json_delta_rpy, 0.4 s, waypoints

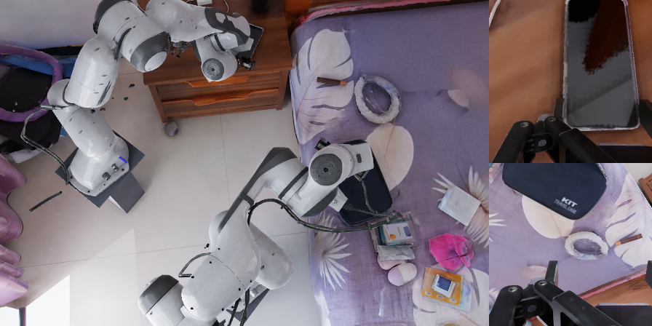R 349 -356 834, 47 1 -88, -1 100 0, 89. L 567 177 449, 57 15 -81, 25 -97 0, 78. Camera -189 -431 2303, 23 18 -96, 61 -79 0

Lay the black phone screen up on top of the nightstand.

{"left": {"position": {"x": -3.0, "y": 0.3, "z": 0.0}, "grip": 1.00}}
